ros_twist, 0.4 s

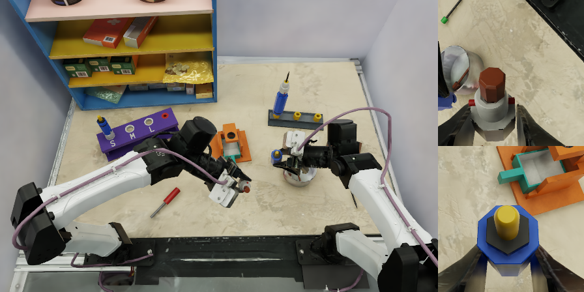R 230 -148 164, 27 87 -41, 95 -18 25, 30. L 123 -42 232, -29 -85 -45, -72 50 -48, 28. Camera -165 22 949, 49 0 -87, -1 -100 0

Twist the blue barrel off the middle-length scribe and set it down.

right_twist: {linear: {x: 0.102, y: 0.005, z: -0.062}, angular: {x: 0.07, y: 0.10, z: -0.22}}
right_gripper: {position: 0.000}
left_twist: {linear: {x: 0.000, y: 0.000, z: 0.000}, angular: {x: 0.00, y: 0.00, z: 0.00}}
left_gripper: {position: 0.000}
